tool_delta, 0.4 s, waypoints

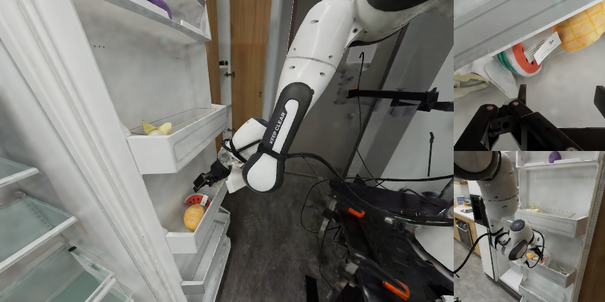R -108 384 444, -61 78 13, -58 -33 -75, 73. Camera 521, -1 45 89, 100 3 0

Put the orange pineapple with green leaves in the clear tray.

R520517520496511486514
